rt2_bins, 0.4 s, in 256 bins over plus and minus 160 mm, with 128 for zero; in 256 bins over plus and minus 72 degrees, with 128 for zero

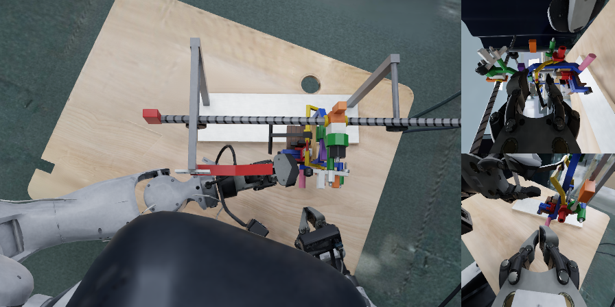R 275 -121 171, 72 62 -32, 65 -76 1, 0. L 336 -60 222, 56 -83 -1, -1 1 -100, 30. Camera 193 9 1092, 15 6 -99, 37 -93 0

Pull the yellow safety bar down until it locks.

0 128 128 128 128 128 128 255 129 126 129 128 128 128 191
